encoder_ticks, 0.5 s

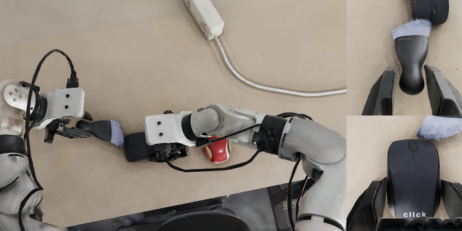R joints -74 -39 82 5 51 18 29, 259 54 17, -5 68 -73, 100 8 1, 53. L joints -71 53 -74 60 -40 -23 -91, 302 174 45, -15 -63 -77, -99 15 8, 28. Camera 73 33 934, 25 -3 -97, -11 -99 0
1212,1606,2978,2105,2633,2257,2375,53,1238,2648,1209,2726,1593,1785,1018,28

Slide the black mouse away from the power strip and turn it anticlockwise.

1131,1650,2988,2082,2672,2423,2349,75,1409,3003,1211,2278,1519,1787,1194,0
